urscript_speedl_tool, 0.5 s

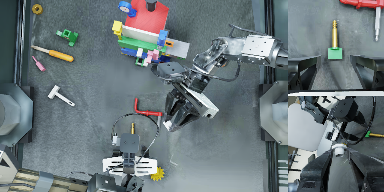R 58 529 -28, -52 36 -77, -39 70 59, 23. L -45 692 -112, 2 91 42, 100 -2 -2, 50. Camera 719, -1 100 8, 100 1 0

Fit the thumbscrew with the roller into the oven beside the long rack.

speedl(in_tool([0.000, 0.000, 0.000, 0.00, 0.00, 0.00]), a=5) # right
rq_move(255) # right
speedl(in_tool([-0.003, 0.000, 0.004, 0.00, 0.00, 0.00]), a=5) # left
rq_move(43) # left
